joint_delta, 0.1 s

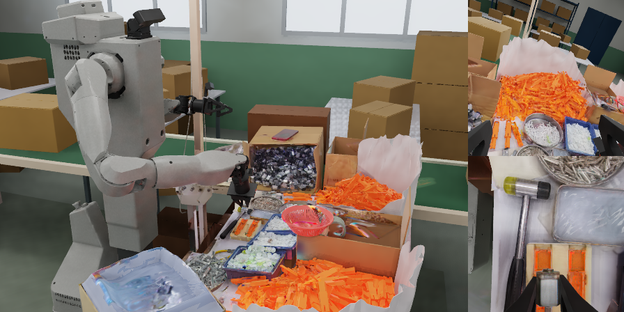R joints -45 -40 67 95 -2 -36 61, 535 -50 94, -2 41 -91, 100 7 2, 19. L joints -42 4 2 -155 26 20 -10, 359 222 389, 100 -1 0, -1 -94 34, 89. Camera 1044 -1597 886, -32 88 -34, 94 34 0

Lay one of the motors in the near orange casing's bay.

R522503489492509500500494 L500500500500500500500499
